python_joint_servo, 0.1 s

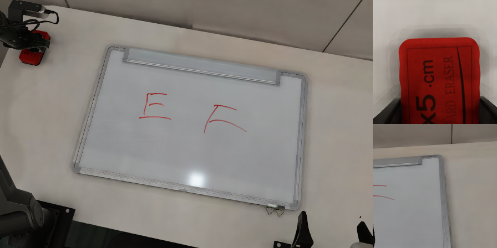R joints 5 -4 -29 -3 62 3, 107 -303 267, 90 6 -44, 5 -100 -4, 100. L joints 26 138 -105 -11 48 34, 478 505 23, 28 0 -96, -1 -100 0, 54. Camera 6 -56 923, 34 7 -94, 21 -98 0
right.servo_j([0.080, -0.072, -0.506, -0.047, 1.080, 0.055])
right.gripper.move(0.100)
left.servo_j([0.457, 2.403, -1.834, -0.187, 0.843, 0.587])
left.gripper.move(0.054)

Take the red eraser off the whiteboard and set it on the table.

left.servo_j([0.462, 2.413, -1.818, -0.198, 0.827, 0.596])
left.gripper.move(0.043)
